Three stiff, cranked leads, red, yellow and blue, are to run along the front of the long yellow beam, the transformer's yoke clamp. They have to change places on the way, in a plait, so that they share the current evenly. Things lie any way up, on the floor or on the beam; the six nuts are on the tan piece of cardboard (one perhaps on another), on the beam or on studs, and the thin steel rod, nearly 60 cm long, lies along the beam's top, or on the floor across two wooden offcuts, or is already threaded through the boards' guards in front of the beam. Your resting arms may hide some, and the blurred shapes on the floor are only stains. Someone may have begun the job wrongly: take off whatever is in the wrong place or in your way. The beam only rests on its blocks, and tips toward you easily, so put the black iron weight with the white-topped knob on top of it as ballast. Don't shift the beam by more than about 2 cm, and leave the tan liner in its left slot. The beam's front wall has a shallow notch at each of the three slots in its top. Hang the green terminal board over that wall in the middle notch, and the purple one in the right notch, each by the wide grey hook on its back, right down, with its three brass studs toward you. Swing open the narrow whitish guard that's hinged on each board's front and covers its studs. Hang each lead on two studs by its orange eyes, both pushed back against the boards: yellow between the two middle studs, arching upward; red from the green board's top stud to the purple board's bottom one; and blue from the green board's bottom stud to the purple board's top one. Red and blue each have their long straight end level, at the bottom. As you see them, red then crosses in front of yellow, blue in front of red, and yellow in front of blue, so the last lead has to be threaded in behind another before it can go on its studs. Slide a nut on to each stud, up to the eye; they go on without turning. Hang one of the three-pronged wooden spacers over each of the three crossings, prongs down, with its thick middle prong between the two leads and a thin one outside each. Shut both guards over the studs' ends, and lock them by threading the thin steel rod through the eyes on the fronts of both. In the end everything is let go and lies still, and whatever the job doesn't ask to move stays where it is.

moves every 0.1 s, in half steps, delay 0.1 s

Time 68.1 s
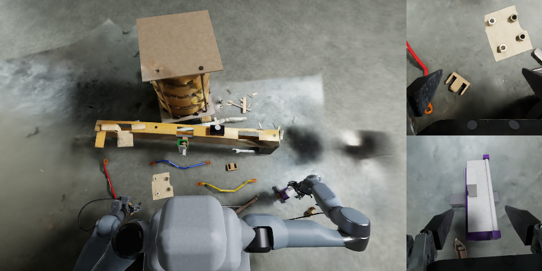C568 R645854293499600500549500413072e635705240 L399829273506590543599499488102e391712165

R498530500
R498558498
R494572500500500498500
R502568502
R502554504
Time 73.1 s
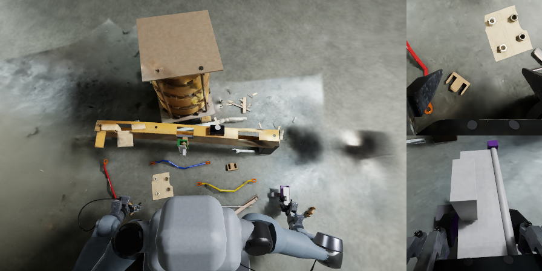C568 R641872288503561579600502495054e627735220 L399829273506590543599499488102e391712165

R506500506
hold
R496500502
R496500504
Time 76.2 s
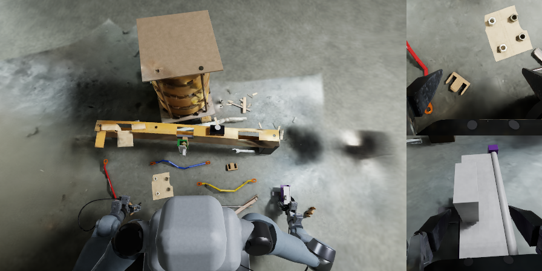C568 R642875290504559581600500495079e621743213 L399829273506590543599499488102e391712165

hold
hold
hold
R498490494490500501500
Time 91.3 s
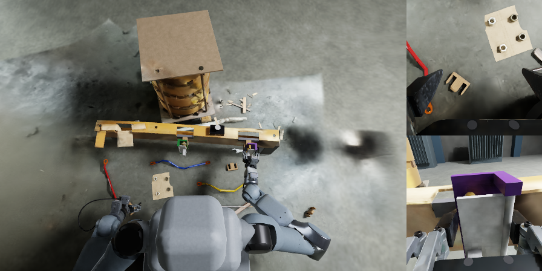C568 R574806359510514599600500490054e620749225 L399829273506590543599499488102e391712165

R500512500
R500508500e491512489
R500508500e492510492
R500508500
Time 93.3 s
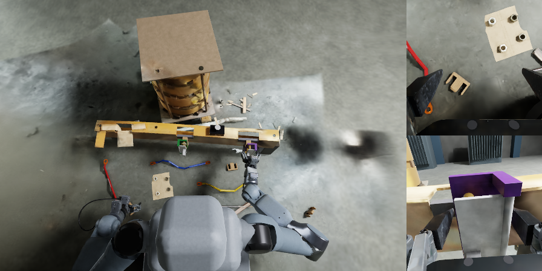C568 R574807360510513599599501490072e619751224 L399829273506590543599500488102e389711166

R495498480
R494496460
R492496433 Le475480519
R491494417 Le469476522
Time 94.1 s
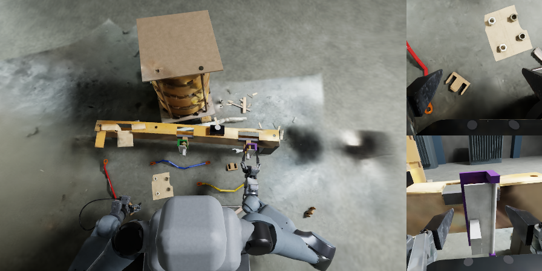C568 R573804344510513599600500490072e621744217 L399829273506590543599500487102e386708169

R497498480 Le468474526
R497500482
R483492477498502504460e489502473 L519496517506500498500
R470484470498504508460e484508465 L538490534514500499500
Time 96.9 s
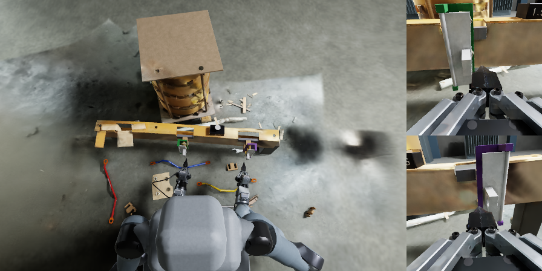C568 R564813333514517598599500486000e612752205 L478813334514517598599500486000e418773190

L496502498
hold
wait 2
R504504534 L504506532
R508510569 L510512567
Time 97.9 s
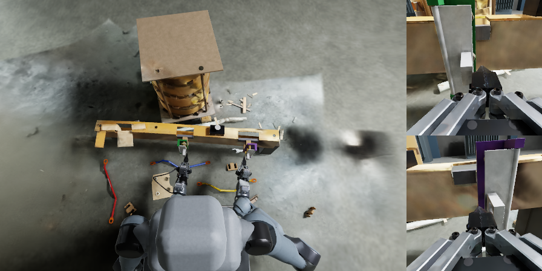C568 R565814342514517598599500486000e611755210 L478815343513518597599499487000e418777197

R529500482500484500500 L475496489502514502500
R536500470500474498500 L469494476500522500500
R544504468498470498500 L453500475500524502500
R550506473498470498500e549412513 L449498483502524502500
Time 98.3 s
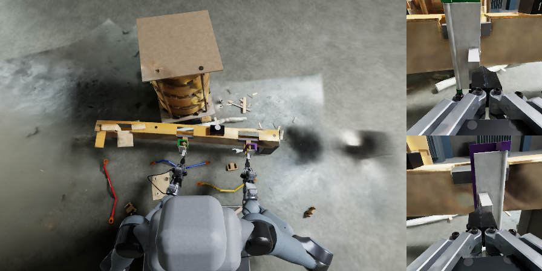C568 R569813338500517599600502500000e620744212 L473815339525518595597499475000e405772199

R555504483500470496500e537424512 L444498493502522502500
R563506492500470496500 L444498501500522502500
R564504506500470496500 L445498513500524502500
R563504516500472496500e510476505 L447498523502524502500
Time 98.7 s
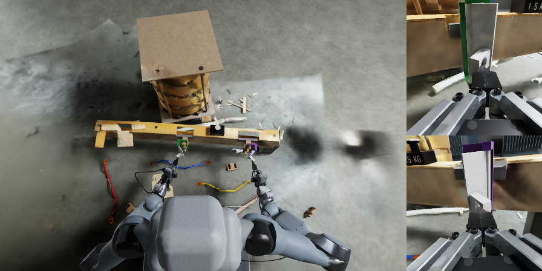C568 R577814334476517596597502524000e628729217 L464815337542518589591498458000e389763202

R557500527500470498500 L452498535502522502500
R558500535502472498500 L455500544502522502500
R549496549504470496500e491536512 L465498550504524502500
R539496554502468496500e480560507 L471498554504526504500
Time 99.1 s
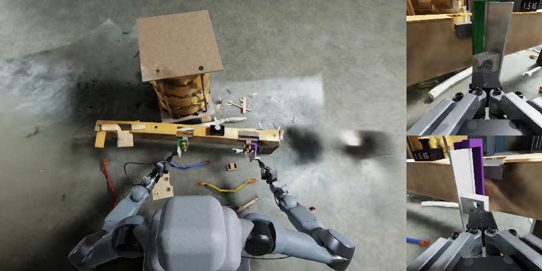C568 R585815338453517586588502547000e629728220 L457815342558518580581498442000e379758211

R535494552504480498500 L481498549502518502500
R529492548504490498500 L488498543502510502500
R519494519 L489496515
R522490497e487516477 L482494497
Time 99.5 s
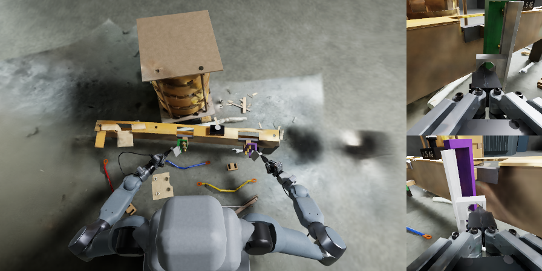C568 R588815345440517578580501560000e626737222 L454815350567518572573499432000e377758220

R525490479e486510461 L473492478
R532490470 L472492468
R523494475 L479496475e493484478
R515496485e487510473 L489498485e499494484
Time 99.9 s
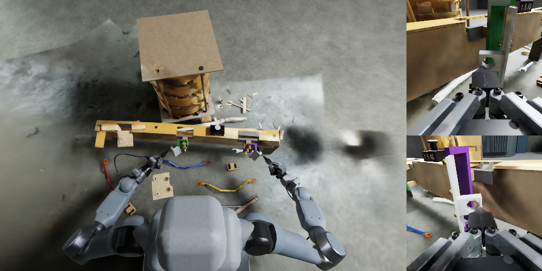C568 R592813341441516579580501560000e625738218 L449814346567517573574500432000e374754218

R508496494e485516477 L496496496
R506496502
R502498502
hold
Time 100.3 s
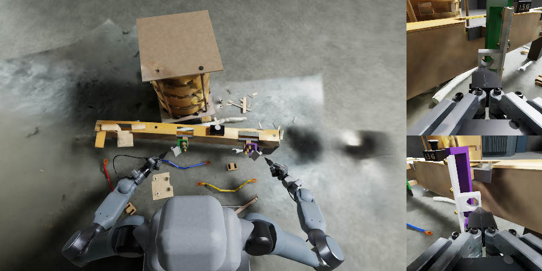C568 R594813339441517579580501560000e623739214 L448813344567518572574500432000e374753216

hold
R491484483499504512500 L477514487496492502500
R480470465499506522500 L455528473494484504500
R437472450492504536517e468514436 L429548454490474505536
R403474452487504547517e454528427 L411558441488466507536
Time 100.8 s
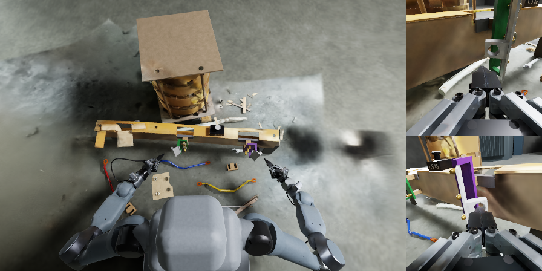C568 R591809335442512580581511557001e622739210 L441817341560521577579499439004e373750212

R378476465485506551514 L402566430483464509528
R367486478483502547500 L400566428483462511509
R359494486481500545500 L396564432485460511500
R358500494481500545500 L400564430483460509500e528490437
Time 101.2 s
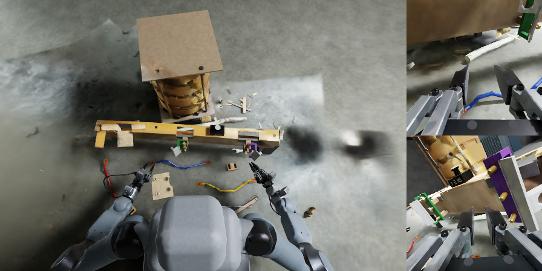C568 R567807329442502582574545551017e613745200 L420830329535533588593500463035e373743200

R358500502482500543500e445560487 L398566430483460509500e533496440
R359504508482500541500e436564490 L394564430485458509500
R361502512482500539500 L392568430483458511500
R363504516480500539500 L394570430483458511500
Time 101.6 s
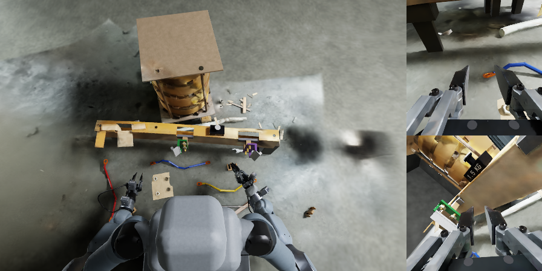C568 R539808329443497582556571542017e602757197 L398843315505544590600505492035e379742190

R363506518480500539500 L394566432485458509500
R363508520482500539500 L394568430483458509500
R364508524480502537500 L392566430483458509500
R366512528478502535500e399558512 L394564434485460509500
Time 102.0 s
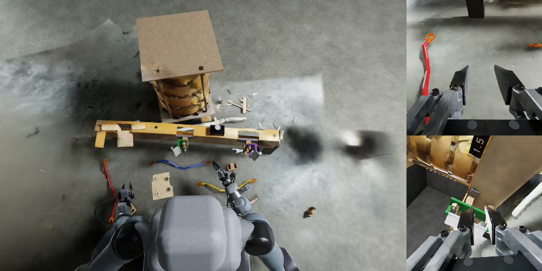C568 R512811333445494583534589529017e587769199 L376856300475554581597512522035e386746184

R368510533478504535500e397554516 L403558442487466509500
R372512537476506533500 L413552447489470509500e536538498
R386508536476506527500 L436538460492476506500e532532500
R400504534479508525500 L454530471494482504500
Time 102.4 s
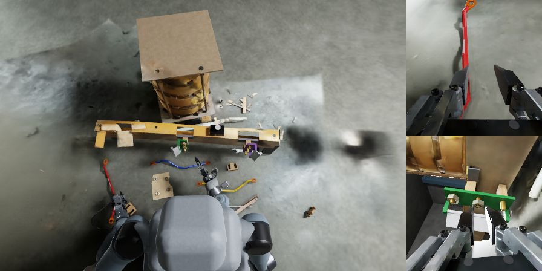C568 R486813339450496586513598512017e568779203 L358867288454558567588521542035e392752183

R428500530483508519500e466522540 L474514491498490502500
R446500525487506511500e494518544 L490506497
R471498512
R488498503
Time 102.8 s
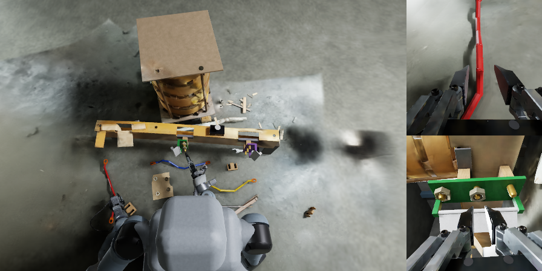C568 R473814345454501589502600500017e559784208 L353870286450559564586523547035e394754184

hold
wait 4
R502502508 L485516517
R501502518 L468534536500500502500
R499500514e526506534 L474526531
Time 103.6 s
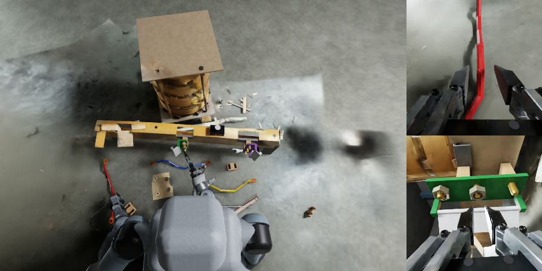C568 R472814346454501589501600500017e559784209 L352871287450559563585522547035e395755185

R501498516e534506540 L485518519
R495500516 L491518516
R497498520 L489518519
R499500518e518504531 L487518519
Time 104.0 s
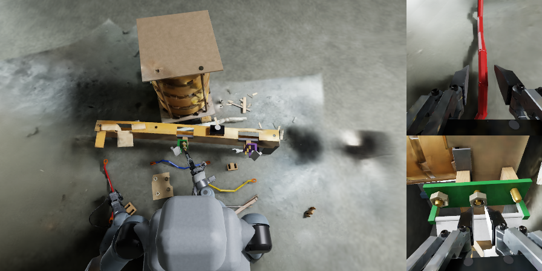C568 R472814349454501589501600500017e563785215 L348876292449558563585523547035e395760190

R501500516e522504535 L493512512500502500465
R499500514 L498506504500500500465
R498500508 L502502500500500500477
L504500500500502500489
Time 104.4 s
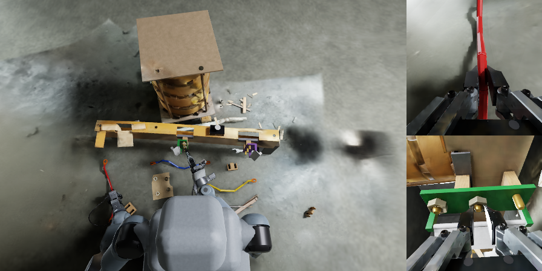C568 R473814353454501589501600500017e566786221 L346878295449558563585523547012e395763193

R503500482 L504500500500502500489
R506500466 L504500500500502500489
R504502472e528494498
R501500476e528494504 L502490500
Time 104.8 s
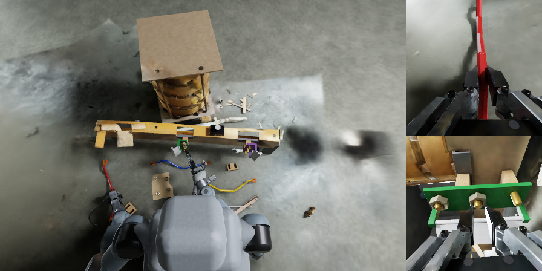C568 R473814350455501589501600500017e567785219 L346878295449558563585523547012e395763193

R501494476 L502480500
R501496474 L496476500
R503500480 L494482502
R501500490 L494484502
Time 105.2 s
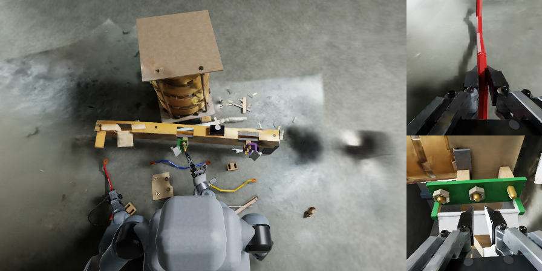C568 R474814346454501589501600500017e571784219 L347875295450559564586523546012e394760192

R500498496e515498513 L496482500
Re517498517 L494480502
R498496498 L494482502
R498496500 L494480502
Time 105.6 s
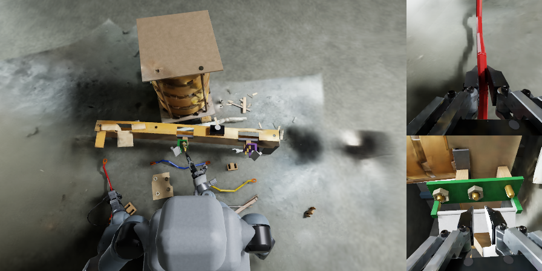C568 R474814345454501589502600500017e573784220 L347873295450559564586523546012e393759190

L494486500
L496494500
L496498500
L496496502
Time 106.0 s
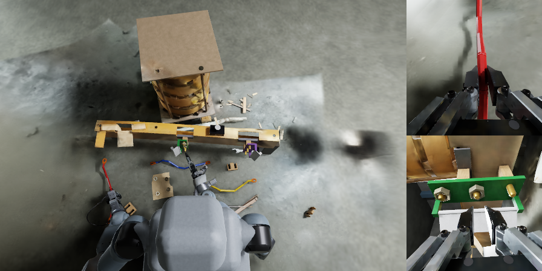C568 R474814345454501589501600500017e573784220 L347871295450559564586523546012e392758190

L494496502
L496498502
L496498500
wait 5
R509498484502494498500 L523492487499504490490
R516498471504488496500 L546484475497510482490
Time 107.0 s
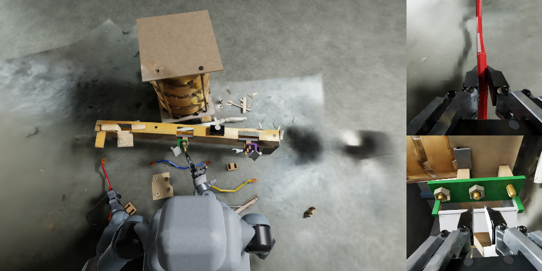C568 R474814344454500589502600500017e574783220 L347870294451559564586522546012e391756189

R522500465504486494500 L580472461496520472490
R520498463504486494500 L603462452494526462490
R522498463504486494519 L615452448495530456490
R522498463502486494519 L619446455497530454490
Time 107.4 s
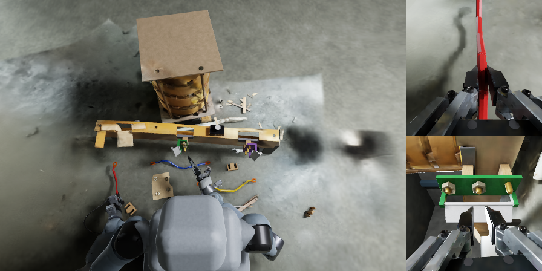C568 R478813338445499584505600504020e584779219 L364865286476570567595502533012e385741182

R524498461502484494513 L616444461499530454490e473414482
R526494459502484494500 L614444466499530454490e476430493
R530494460502484494500 L607442478501528454490
R530492458502482494500 L607438486503528452490
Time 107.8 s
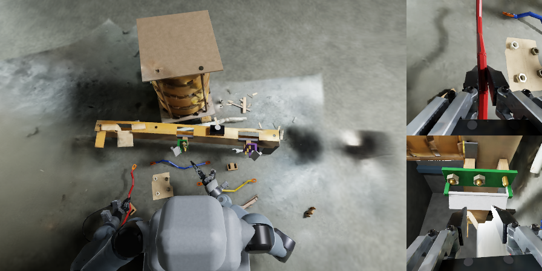C568 R483812330436500577509599507036e595773219 L388853279516572568594468512012e379724179

R530490458500482494500 L607438494503528452490
R531488456500480494500 L604440500503526452490
R525476449500474494500 L604438510503526452490
R521470445501470490500e562438508 L605438518503524450490
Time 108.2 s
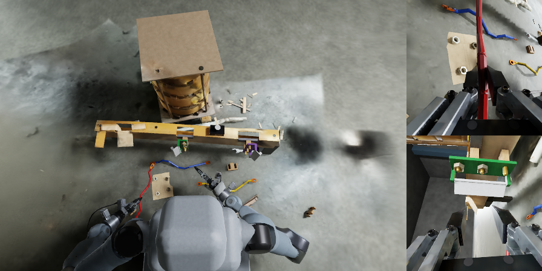C568 R489810321425503566512599509036e607764220 L411840279553558562577436493012e374720184

R504464458502474492500e544452508 L606436530503524450490e490548535
R492468471502480494500 L610438534503524450490e498564538
R493482486500488496500 L609438548503520450490
R498492496 L609440552499520452490
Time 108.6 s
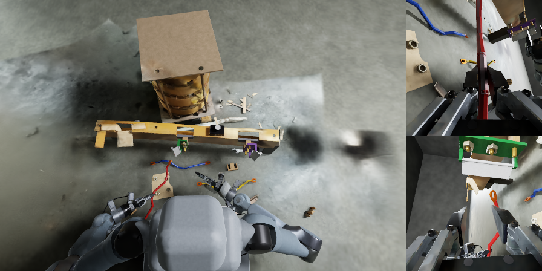C568 R490805313415506553515598512036e615755222 L433827284580532551546413481012e372730192

L611442558499518454490
L611444562497518454490
L611448564494518458490
L610452570492516459490
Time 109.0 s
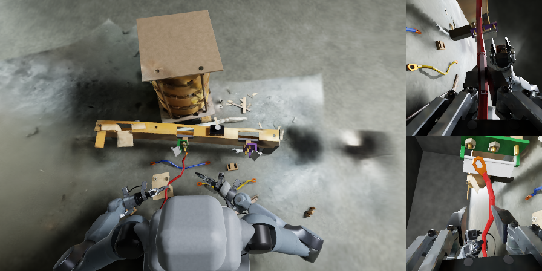C568 R490804312415507552515598512036e616755223 L456816295592505538513403481012e375748203

L601458562492514465490
L587466555492514471490e528560578
L564476544493510478490e510534573
L550486529495508486490
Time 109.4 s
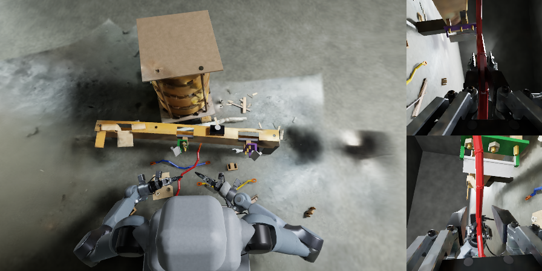C568 R490804312415507552515598512036e616755223 L474808307594486530489401487012e382762216

L529494512496506492490
L510494505
hold
hold
